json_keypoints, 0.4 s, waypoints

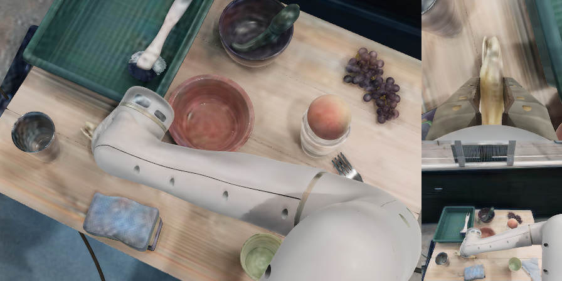R 448 182 38, 9 33 -94, 96 -28 -1, 30. Camera 208 -121 1101, 29 13 -95, 41 -91 0
{"arm": {"points": [437.1, 142.4, 151.3, 424.1, 188.9, 38.6, 472.0, 174.9, 38.4]}}

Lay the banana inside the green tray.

{"arm": {"points": [437.7, 142.5, 191.7, 440.3, 184.1, 78.8, 459.4, 178.4, 78.9]}}
